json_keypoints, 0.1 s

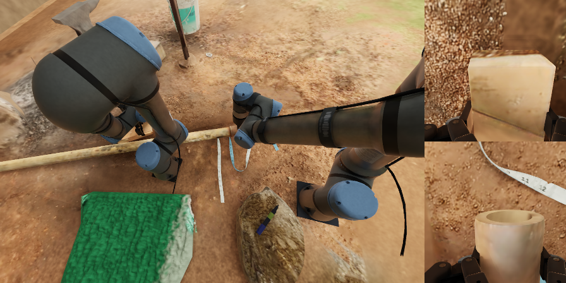R 295 21 51, 0 -1 -100, -93 -38 1, 55. L 194 631 46, -10 18 -98, -87 -50 0, 69. Camera -113 -7 767, 39 21 -90, 24 -96 -12
{"right": {"points": [295.0, 22.8, 170.7, 329.1, 35.3, 50.4, 260.0, 6.9, 51.1]}, "left": {"points": [206.0, 608.5, 163.6, 155.0, 608.4, 46.2, 232.2, 652.8, 46.4]}}

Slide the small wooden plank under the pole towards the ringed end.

{"right": {"points": [295.1, 22.7, 170.7, 310.9, 27.7, 50.6, 278.4, 14.4, 50.9]}, "left": {"points": [240.5, 585.0, 163.3, 208.2, 593.2, 45.5, 250.7, 617.7, 45.7]}}
